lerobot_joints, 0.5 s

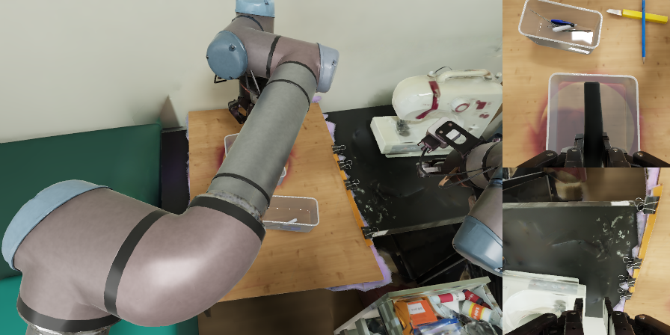R joints 41 -92 125 -152 -70 -41, 516 -451 227, 57 -11 -81, 5 99 -10, 25. L joints 58 -39 39 -83 -94 -28, 736 -103 171, -14 1 -99, 4 100 0, 21. Camera 189 5 785, 57 -10 -82, -17 -99 1
{"right_j1.pos": 41.4, "right_j2.pos": -92.3, "right_j3.pos": 124.8, "right_j4.pos": -151.5, "right_j5.pos": -69.9, "right_j6.pos": -41.2, "right_grip.pos": 28, "left_j1.pos": 58.3, "left_j2.pos": -38.7, "left_j3.pos": 38.6, "left_j4.pos": -82.6, "left_j5.pos": -93.8, "left_j6.pos": -28.2, "left_grip.pos": 25}

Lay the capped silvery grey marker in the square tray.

{"right_j1.pos": 41.2, "right_j2.pos": -92.1, "right_j3.pos": 124.7, "right_j4.pos": -151.6, "right_j5.pos": -69.8, "right_j6.pos": -41.4, "right_grip.pos": 28, "left_j1.pos": 58.2, "left_j2.pos": -38.3, "left_j3.pos": 38.6, "left_j4.pos": -82.7, "left_j5.pos": -93.6, "left_j6.pos": -28.1, "left_grip.pos": 0}
